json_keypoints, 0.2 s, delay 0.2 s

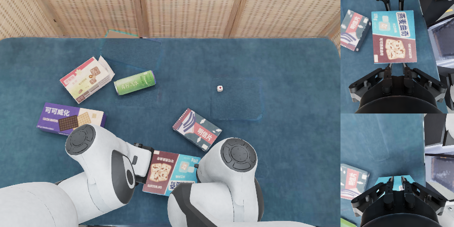R 259 -82 70, -7 10 -99, -99 12 8, 25. L 274 102 65, -3 -28 -96, -99 13 -1, 30. Camera 177 0 861, 35 4 -94, 11 -99 0
{"right": {"points": [267.5, -94.1, 188.8, 281.3, -84.4, 67.9, 236.9, -79.2, 71.5]}, "left": {"points": [277.3, 135.1, 179.9, 249.1, 104.8, 64.6, 298.4, 98.5, 64.9]}}

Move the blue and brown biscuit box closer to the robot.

{"right": {"points": [279.1, -67.6, 178.1, 294.2, -54.7, 57.7, 249.5, -49.9, 61.0]}, "left": {"points": [285.0, 111.9, 163.0, 252.8, 77.8, 49.8, 302.1, 69.9, 49.2]}}
